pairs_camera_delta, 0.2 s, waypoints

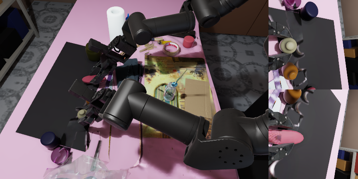R -204 -59 883, -66 53 53, -19 -80 57, 44. L -206 108 748, -58 29 76, 33 -77 55, 46. Camera 723, 0 -58 -81

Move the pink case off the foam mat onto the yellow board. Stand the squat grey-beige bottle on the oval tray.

R: position x=+26 y=-23 z=-13 rotation rx=+0.0 ry=-0.1 rz=+0.3 grip=-13 | L: position x=+37 y=-12 z=-13 rotation rx=-0.2 ry=+5.0 rz=+6.9 grip=-12
